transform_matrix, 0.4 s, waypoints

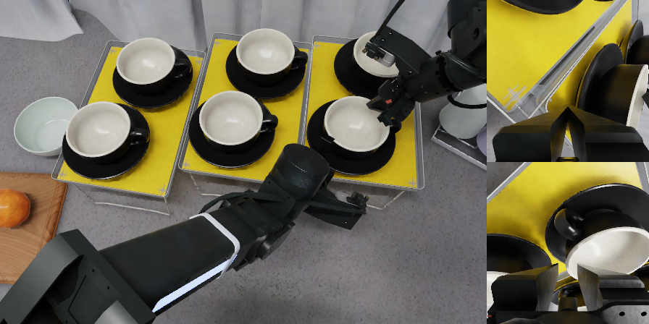R 515 -228 210, 28 42 -86, -71 69 11, 23. L 425 -132 150, 62 -50 -61, 47 -40 79, 0. Camera 149 -9 752, 43 1 -90, -2 -100 -2
right matrix: -0.644 -0.712 0.280 0.515 -0.583 0.694 0.423 -0.228 -0.495 0.109 -0.862 0.210; gripper: 0.023
left matrix: 0.635 0.467 0.616 0.425 0.773 -0.397 -0.495 -0.132 0.013 0.790 -0.613 0.150; gripper: 0.000

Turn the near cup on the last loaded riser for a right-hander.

right matrix: -0.661 -0.668 0.341 0.493 -0.532 0.738 0.415 -0.235 -0.529 0.093 -0.843 0.244; gripper: 0.024
left matrix: 0.474 0.645 0.600 0.414 0.858 -0.185 -0.479 -0.075 -0.198 0.742 -0.641 0.214; gripper: 0.013
